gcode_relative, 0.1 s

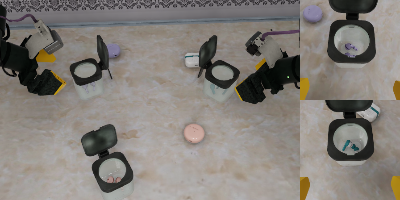R 404 -261 111, 48 51 -72, 71 -70 -2, 93. L 454 214 108, 26 -65 -71, -92 -38 1, 93. Camera -120 5 703, 62 -3 -78, -5 -100 0

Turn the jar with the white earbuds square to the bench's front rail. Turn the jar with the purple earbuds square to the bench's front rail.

T1 G91 G1 X4.4 Y2.6 Z-7.8 A0.0 B-0.1 C-0.1 S93.0
T2 G91 G1 X2.1 Y-3.4 Z-10.1 A-0.1 B0.5 C0.4 S93.0
